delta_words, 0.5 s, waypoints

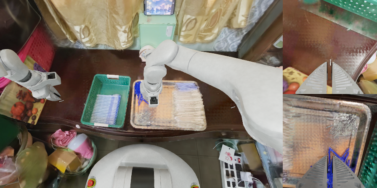R 31 690 328, -2 99 11, -100 -1 -7, 14. L -477 674 334, -4 99 10, 32 11 -94, 13. Camera 722, -2 89 46, 100 2 0

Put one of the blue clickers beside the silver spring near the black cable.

R right 2 down 16 near 1 tipnear 1 ccw 1 tipright 1 open 1 L right 0 tipaway 0 open 1
